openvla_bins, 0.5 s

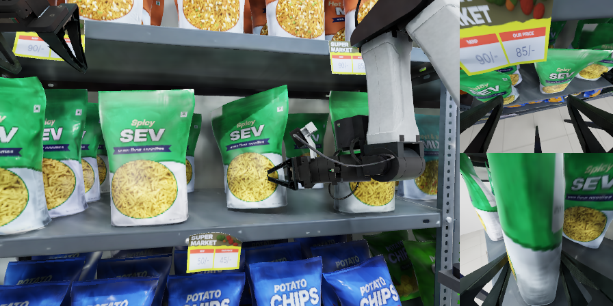R 105 49 510, -87 11 47, 47 -1 88, 69. L -266 -130 306, 1 52 85, 100 0 -2, 97. Camera 156, 0 -100 -3

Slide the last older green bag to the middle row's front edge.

142 132 120 128 110 130 168 128 128 128 128 128 128 254
